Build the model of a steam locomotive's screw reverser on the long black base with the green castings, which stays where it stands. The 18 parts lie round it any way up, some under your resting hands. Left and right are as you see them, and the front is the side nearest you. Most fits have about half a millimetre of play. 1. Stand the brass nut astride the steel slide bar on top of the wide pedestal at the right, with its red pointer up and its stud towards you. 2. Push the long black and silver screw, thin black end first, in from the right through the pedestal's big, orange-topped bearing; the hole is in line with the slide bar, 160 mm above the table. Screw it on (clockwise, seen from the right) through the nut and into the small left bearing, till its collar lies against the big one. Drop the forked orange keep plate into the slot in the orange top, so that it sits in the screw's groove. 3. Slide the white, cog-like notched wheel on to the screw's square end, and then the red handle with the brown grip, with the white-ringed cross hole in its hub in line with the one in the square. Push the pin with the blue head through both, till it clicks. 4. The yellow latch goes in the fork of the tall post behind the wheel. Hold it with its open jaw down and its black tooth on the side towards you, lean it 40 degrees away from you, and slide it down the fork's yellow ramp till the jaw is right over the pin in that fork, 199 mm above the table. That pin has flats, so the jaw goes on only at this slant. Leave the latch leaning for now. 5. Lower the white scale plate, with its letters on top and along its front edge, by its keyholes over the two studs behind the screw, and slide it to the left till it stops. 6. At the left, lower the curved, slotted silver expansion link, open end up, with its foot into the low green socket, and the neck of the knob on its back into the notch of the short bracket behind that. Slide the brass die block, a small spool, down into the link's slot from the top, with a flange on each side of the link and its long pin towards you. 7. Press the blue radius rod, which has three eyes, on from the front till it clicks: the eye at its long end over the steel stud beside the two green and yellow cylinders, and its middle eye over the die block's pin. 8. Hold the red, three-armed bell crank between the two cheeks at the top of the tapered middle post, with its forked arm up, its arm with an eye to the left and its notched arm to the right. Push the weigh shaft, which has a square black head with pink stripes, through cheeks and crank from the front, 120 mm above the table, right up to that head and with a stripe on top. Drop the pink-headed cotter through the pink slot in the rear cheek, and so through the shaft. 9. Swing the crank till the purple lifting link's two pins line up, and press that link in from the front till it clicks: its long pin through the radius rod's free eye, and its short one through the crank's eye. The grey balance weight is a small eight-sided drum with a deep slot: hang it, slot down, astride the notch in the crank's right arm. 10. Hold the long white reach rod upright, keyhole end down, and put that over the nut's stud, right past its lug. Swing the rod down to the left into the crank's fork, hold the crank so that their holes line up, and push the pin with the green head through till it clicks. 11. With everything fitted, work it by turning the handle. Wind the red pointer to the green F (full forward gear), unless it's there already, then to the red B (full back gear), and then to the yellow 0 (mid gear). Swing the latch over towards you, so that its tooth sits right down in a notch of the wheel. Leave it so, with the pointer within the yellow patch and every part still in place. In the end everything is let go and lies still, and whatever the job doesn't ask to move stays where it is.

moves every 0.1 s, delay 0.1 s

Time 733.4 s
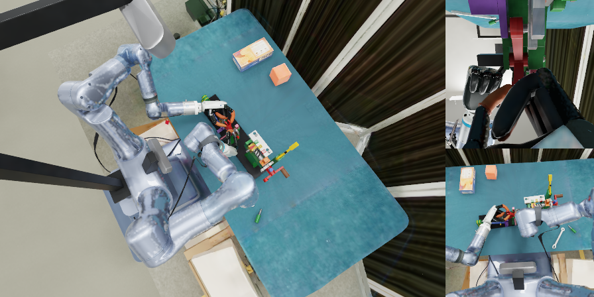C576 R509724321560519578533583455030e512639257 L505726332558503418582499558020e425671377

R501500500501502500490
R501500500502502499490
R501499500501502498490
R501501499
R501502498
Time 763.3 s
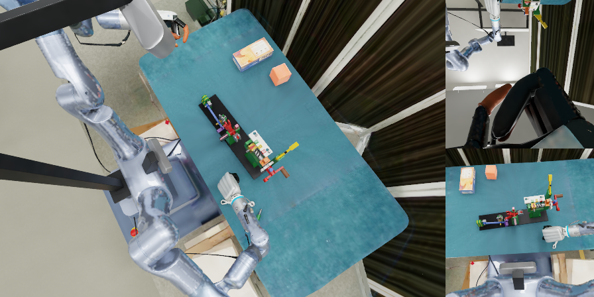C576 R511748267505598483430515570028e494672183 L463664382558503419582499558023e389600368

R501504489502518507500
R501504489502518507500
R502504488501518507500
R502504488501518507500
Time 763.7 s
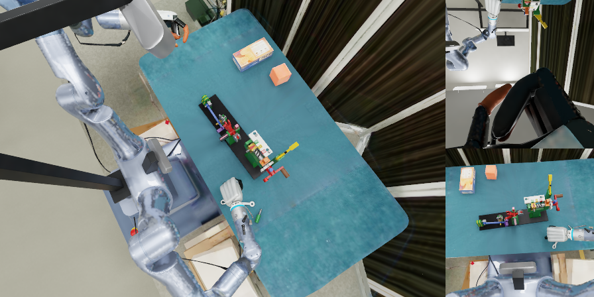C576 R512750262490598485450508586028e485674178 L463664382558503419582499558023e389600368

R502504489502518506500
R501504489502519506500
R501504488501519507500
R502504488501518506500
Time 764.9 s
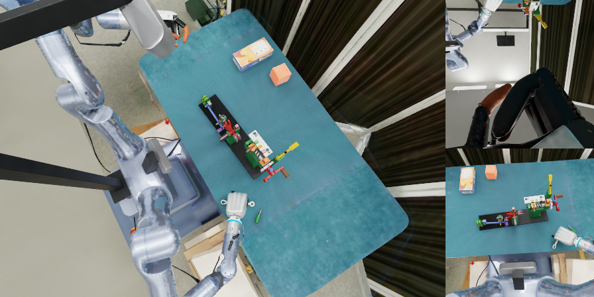C576 R512757250467594501505501600028e462677172 L463664382558503419582499558023e389600368

R496507500
R497507501
R498506501
R498503500
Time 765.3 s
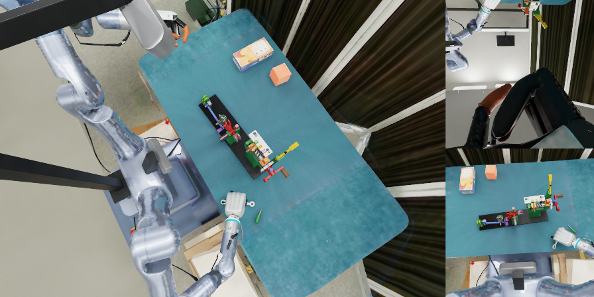C576 R511760250467594501506501600028e461679173 L463664382558503419582499558023e389600368

hold
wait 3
R498503501501501501500
R497505501
R497505501
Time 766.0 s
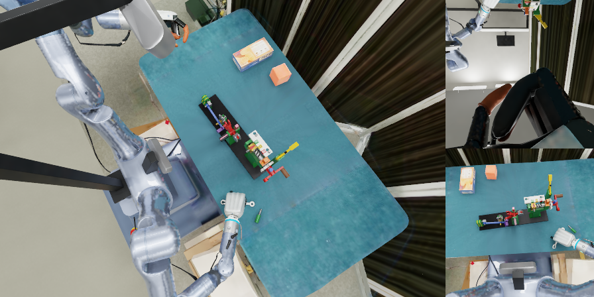C576 R511761250467594502506500600028e461680173 L463664382558503419582499558023e389600368

R498504501
R498504500
R498504500
R499503500
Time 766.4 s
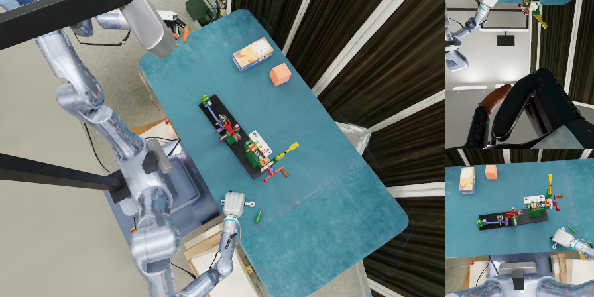C576 R510763250466594502507500600028e460681174 L463664382558503419582499558023e389600368

hold
R500500500
hold
R500499500
hold
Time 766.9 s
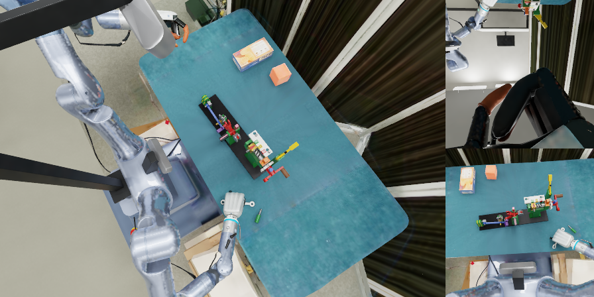C576 R510763250466594502507500600028e460681174 L463664382558503419582499558023e389600368

R501501499500499500486
R502502499500499499486
R502501500500500499485
R501499501500500500490
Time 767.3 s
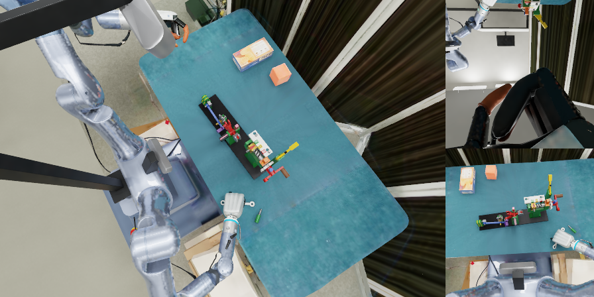C576 R510764250467594502506500600011e460681174 L463664382558503419582499558023e389600368

R501500500500500500495
R501500500500500500495
R501500500500500500495
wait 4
R500488500
R500476500
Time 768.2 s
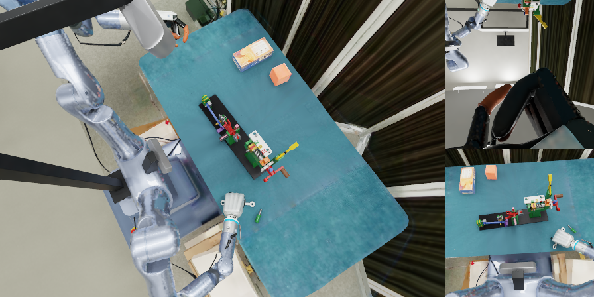C576 R510763250466594502506500600009e459681174 L463664382558503419582499558023e389600368

R495465502501499495495
R490459504502498492495
R488465506503496488495
R491473507504495484495
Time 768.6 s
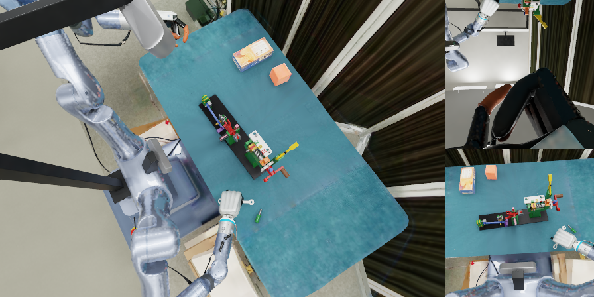C576 R507749252474597503503497600009e454674170 L463664382558503419582499558023e389600368

R491476510505495484495
R492476511505495484495
R494478512505495484495
R494479513506495484495e469511517
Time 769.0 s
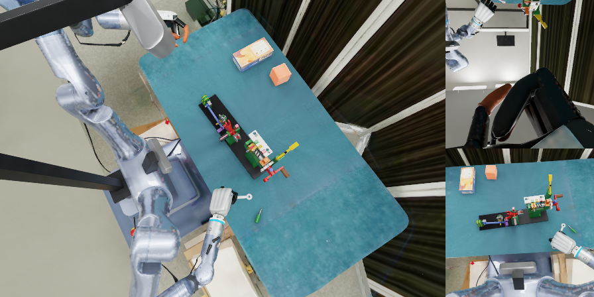C576 R504739256499600508492492599009e440675173 L463664382558503419582499558023e389600368

R495479514506495484495e473513518
R497479514506495484495
R498481514506494484495
R499482515506495485495
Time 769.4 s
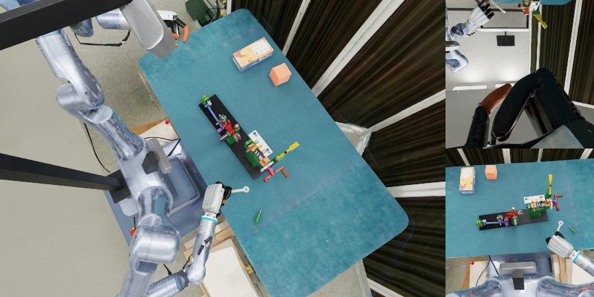C576 R502730262524596516481488597009e430679179 L463664382558503419582499558023e389600368

R500484515506495485495
R501485516506495484495
R502486517505495484495
R503486517505494484495
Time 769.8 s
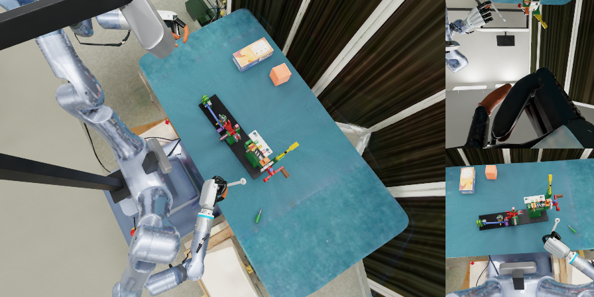C576 R503724268545586526470488594009e428685185 L463664382558503419582499558023e389600368

R504488518505494484495e513512503
R506488519506494484495e517511501
R506489521506494485495
R507490521506494485495
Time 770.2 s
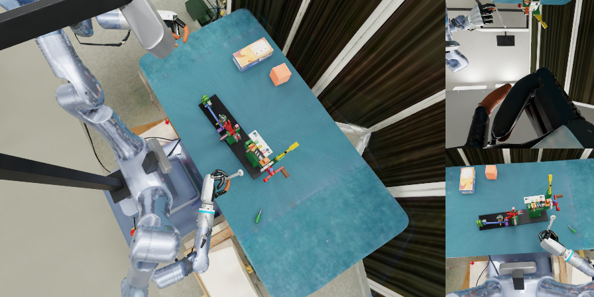C576 R505719275562570536458491590009e433690187 L463664382558503419582499558023e389600368

R509491521505494484495
R509492522505494484495e532512502
R510493523505493483495e537511501
R511495523505493485495
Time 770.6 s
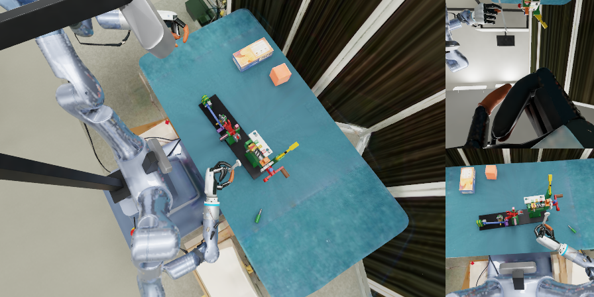C576 R509715284574550546449496586009e443696190 L463664382558503419582499558023e389600368

R514496523504495489495
R514497522503497494495
R513498518502498495495e529501502
R511498514502499496495e527498498
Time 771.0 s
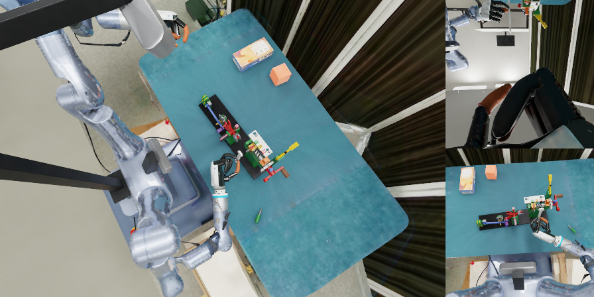C576 R515714293577536553443501582009e455701194 L463664382558503419582499558023e389600368

R507501509
R506500507
R506500506
R507499505e515496497
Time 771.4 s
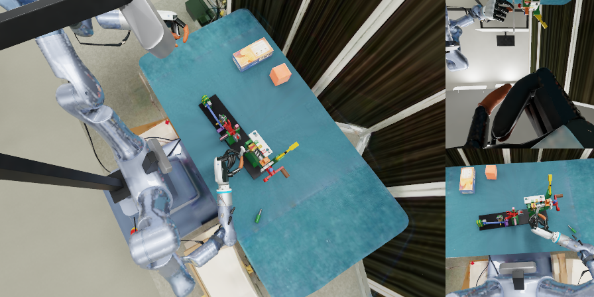C576 R517714297577534554442501582009e462700194 L463664382558503419582499558023e389600368

R507499505e516495496
R506501505
R505501505
R505500503
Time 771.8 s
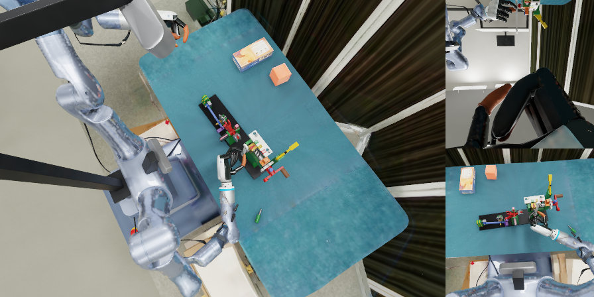C576 R520714299577534554443501582009e467699194 L463664382558503419582499558023e389600368

R503499501e508497498
Re506497497
hold
hold
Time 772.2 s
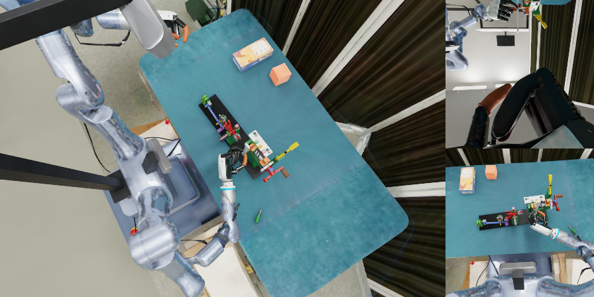C576 R521714299577534554443501582009e469699194 L463664382558503419582499558023e389600368

hold
R502500502
R504500503500499501495
R504500502
R504499501
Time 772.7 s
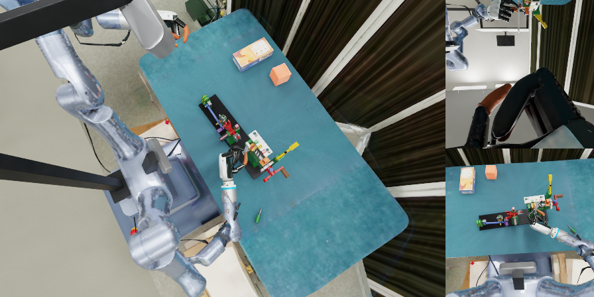C576 R522714300577534554442500582009e470698194 L463664382558503419582499558023e389600368

R503499502e509496498
R503499501e510495498
R502501501
R502501501
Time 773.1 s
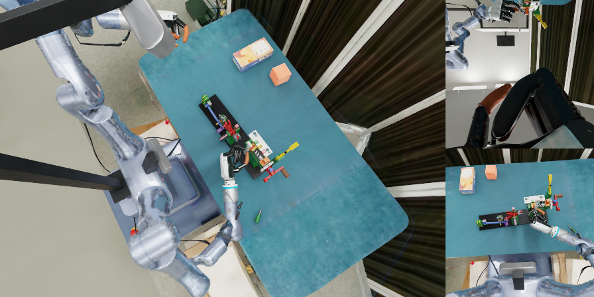C576 R523714300577534555442500581009e473697194 L463664382558503419582499558023e389600368

R502501502
R503500502
R504499502
R505500502e509497501
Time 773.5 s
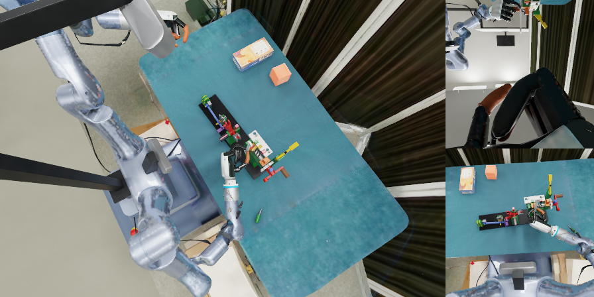C576 R523714301576534555442500581009e474697194 L463664382558503419582499558023e389600368

R505500503e510497501
R505500503
R504499502
R503499501
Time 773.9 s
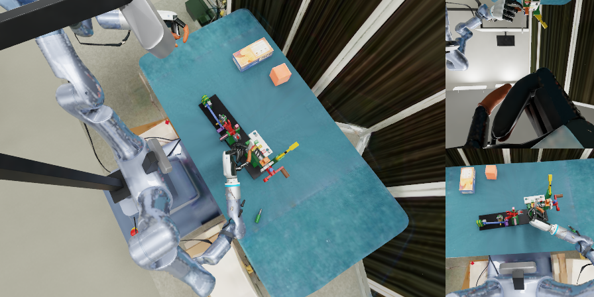C576 R525714302576534555442500581009e477697195 L463664382558503419582499558023e389600368

R503500501
R504500501
R503499501
hold
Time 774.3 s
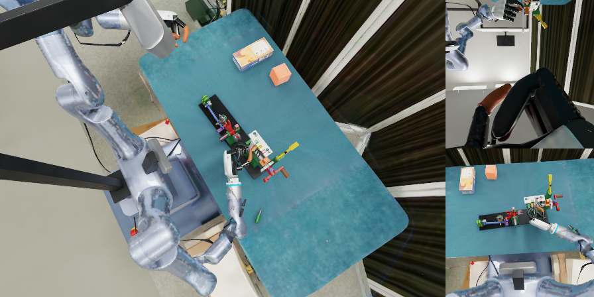C576 R526714303576534555442500581009e478696195 L463664382558503419582499558024e389600368

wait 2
R499500502494500495496
R496500504487500490496
R496502504484501488496
R496502504484500488496
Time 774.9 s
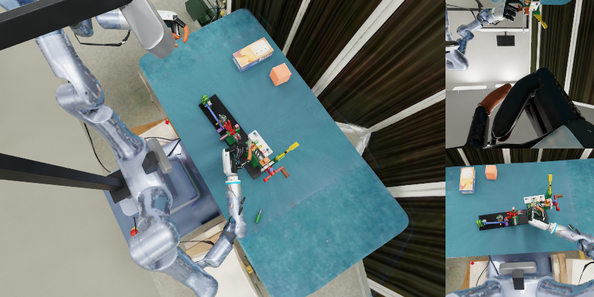C576 R525714304579534551442515580009e480693191 L463664382558503419582499558024e389600368

R496503504484500488496
R496503505484500487496
R496503504484500487496
R496503504484499487496
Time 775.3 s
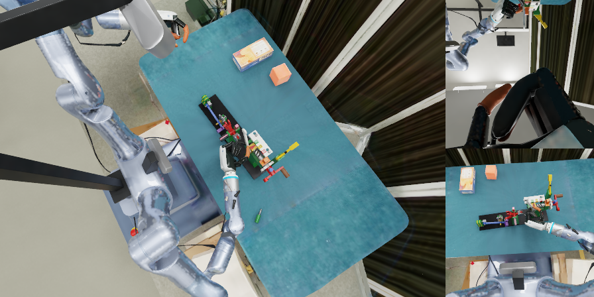C576 R523715307585532542447542574009e489682187 L463664382558503419582499558024e389600368

R496504504484499487496
R497504504484499487496
R497505504483499487496
R497505503483500487496
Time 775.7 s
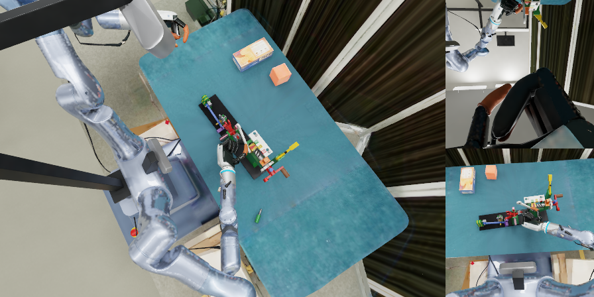C576 R522717309589526536456566561009e507663194 L463664382558503419582499558024e389600368

R498505502484500487496
R499506502484500488496
R500504501491500493496e508471544
R499504501491500493496e502473546
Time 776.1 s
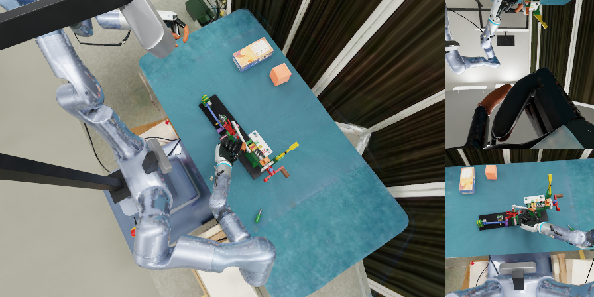C576 R521719310593519531468583545009e519642218 L463664382558503419582499558024e389600368

R498505502486499489496
R499506502484500489496
R499507501484500489496
R500504500490500493496e471469565
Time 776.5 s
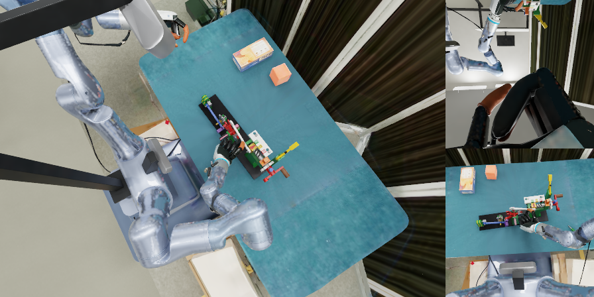C576 R520721311595512528480594529009e517632239 L463664382558503419582499558024e389600368

R500501500496498496496e484487527
hold
hold
hold
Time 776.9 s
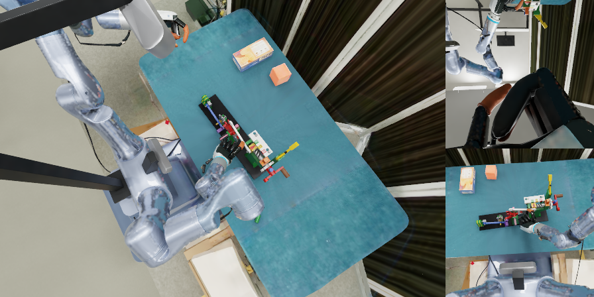C576 R520721311596510528484596523009e510625253 L463664382558503419582499558024e389600368

R500501500498499498496
R499501500497499498496
R499501500497499498496
R499502500497498498496
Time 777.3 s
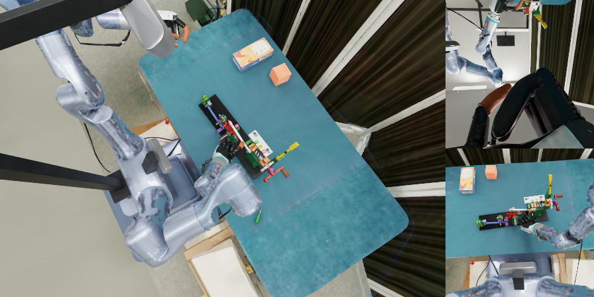C576 R520722311596509528485597520009e508624256 L463664382558503419582499558024e389600368

R500502500496499497496
R500502500496500497496e474490529
R499502501496498496496
R499502501496498496496
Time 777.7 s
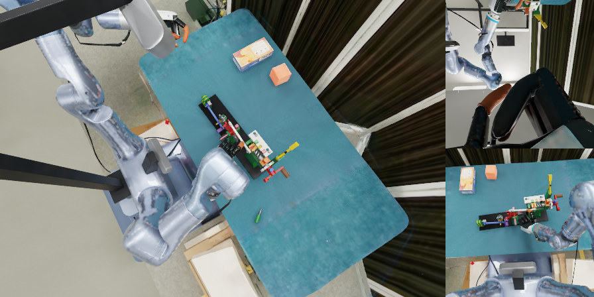C576 R520722311596507529489598515009e500620265 L463664382558503419582499558024e389600368

R500502500496500497496e470494525
R500502500496499497496e469495523
R499502501495498497496
R499502500495499497496
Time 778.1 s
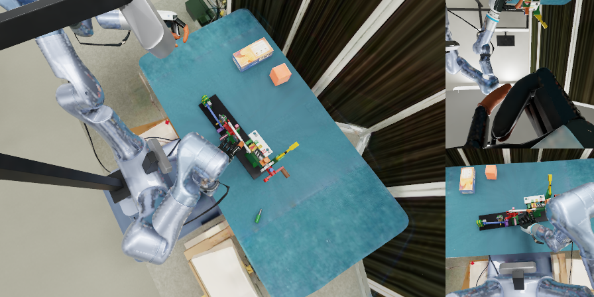C576 R520723311596504529492599510009e489619274 L463664382558503419582499558024e389600368

R500502500496500497496e471501517
R500502500496499496496
R499501500497499498496
hold
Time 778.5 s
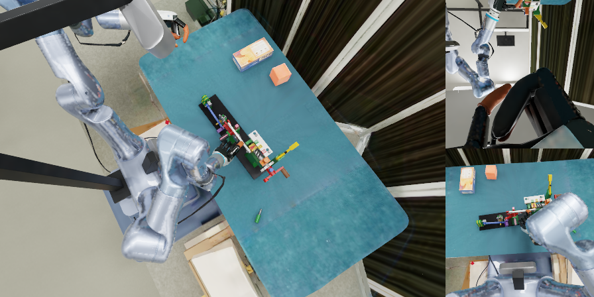C576 R519724311596502529496600505009e480619280 L463664382558503419582499558024e389600368

hold
hold
hold
R501500500500500500514
R501500500500500500514
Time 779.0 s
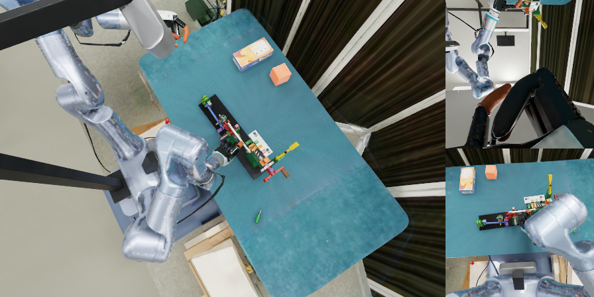C576 R519724311596502529496600504009e479618280 L463664382558503419582499558024e389600368

R500500500500500500509
hold
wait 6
R491501492
R482501485
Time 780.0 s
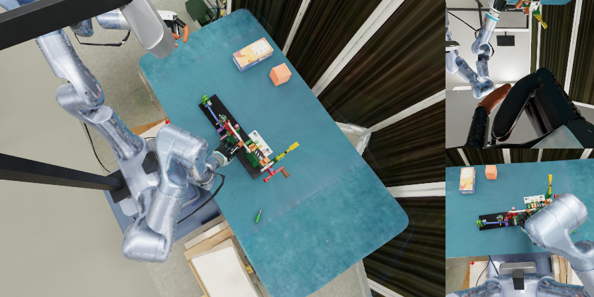C576 R519723311596502528496600505012e479618280 L463664382558503419582499558024e389600368

R484503481493498504500
R492503482487496507500
R500503484485496509505e509468477
R503505485484497510505e518472472
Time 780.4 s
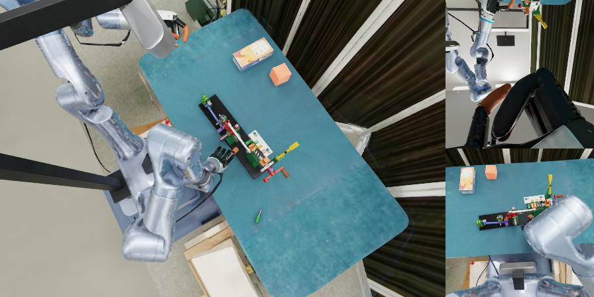C576 R514725304594514530488599493013e477613277 L463664382558503419582499558024e389600368

R506504486484494508506
R505505485484495509505
R505505484484496509506
R505505485484495509506
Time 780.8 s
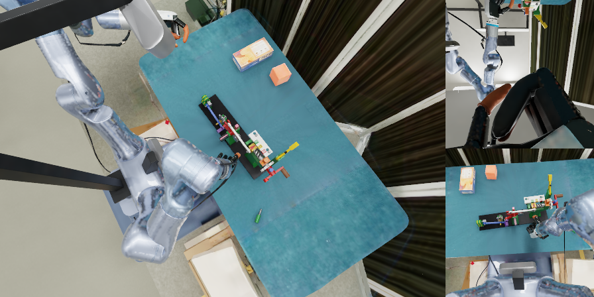C576 R515727298589533531477592469016e488606265 L463664382558503419582499558024e389600368

R504506483484495509506
R504506483484495509505
R503506482484494509506
R503507482484494509506
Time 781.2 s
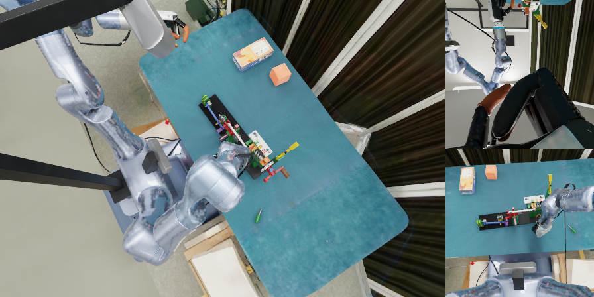C576 R518730292581550530471579446019e498609258 L463664382558503419582499558024e389600368

R502508481484494508505e513523505
R502507482484493508500e511526508
R503507482484490508500
R503508481485490507500
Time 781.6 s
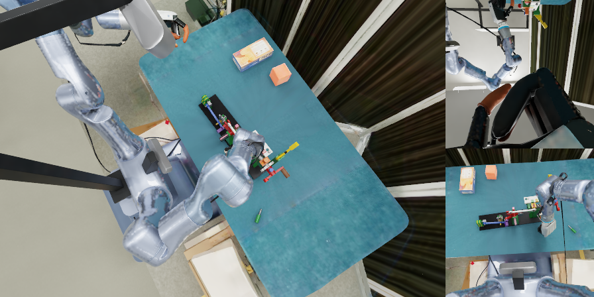C576 R520732285571566526470561427021e503619261 L463664382558503419582499558024e389600368

R502508480485490507500
R503508480485490506500
R505508480486489505500
R504508479486487505500
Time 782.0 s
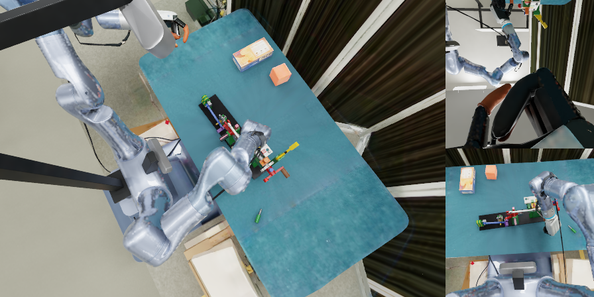C576 R521735278560577522478542412021e503630267 L463664382558503419582499558024e389600368

R505508479487487505500
R505508479488487504500
R506508478489486503500
R505508479489484503500
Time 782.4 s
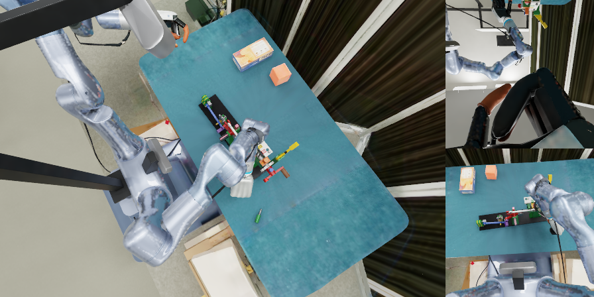C576 R523738270550584519495525403021e501640272 L463664382558503419582499558024e389600368

R506508479490484502500
R506508479492483501500
R506508479493482501500e502498498
R506508480494481501500e503496497
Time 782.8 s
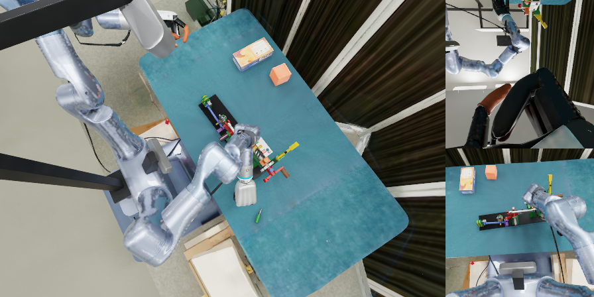C576 R525742261543588519518512402021e500643274 L463664382558503419582499558024e389600368

R507508480497481500500
R506508479498481499500
R507508480499481498500
R507508480500481498500
